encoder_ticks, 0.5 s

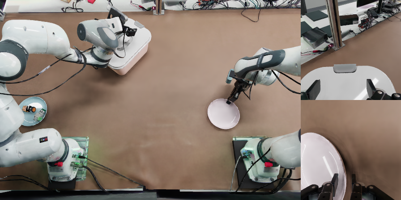R joints 17 10 -6 -152 28 138 -74, 290 -414 22, -40 23 -88, 76 -45 -47, 26. L joints 17 41 -55 -112 -47 198 76, 683 167 208, 61 -51 -61, -65 -76 -1, 81. Camera -46 37 1051, 32 2 -95, 0 -100 -2
2242,2158,1980,313,2365,3622,1211,26,2238,2512,1421,773,1516,4306,2916,81

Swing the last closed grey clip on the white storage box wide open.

2242,2158,1980,313,2365,3622,1211,27,2239,2541,1416,785,1528,4315,2916,82
